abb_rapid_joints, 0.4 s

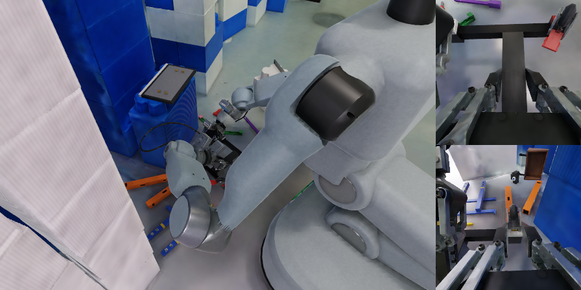R joints -24 78 -39 43 21 12 -47, 467 139 120, 1 86 -51, 100 0 2, 22. L joints 49 -53 11 -76 2 0 57, 365 72 100, 0 -70 -72, -100 0 0, 34. Camera -143 566 1000, 50 -44 -75, -66 -75 0
T_ROB_R: MoveAbsJ [-24.0,78.2,-38.7,43.5,20.6,12.4,-46.7], vmax, fine, tool0;
T_ROB_R: g_MoveTo 21.6;
T_ROB_L: MoveAbsJ [49.4,-53.3,10.8,-76.2,1.6,-0.5,57.0], vmax, fine, tool0;
T_ROB_L: g_MoveTo 34.2;

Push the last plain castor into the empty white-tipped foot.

T_ROB_R: MoveAbsJ [-23.5,78.1,-41.0,42.9,22.2,12.8,-45.7], vmax, fine, tool0;
T_ROB_R: g_MoveTo 0.0;
T_ROB_L: MoveAbsJ [49.4,-53.3,10.6,-76.5,1.4,-0.7,57.0], vmax, fine, tool0;
T_ROB_L: g_MoveTo 0.0;
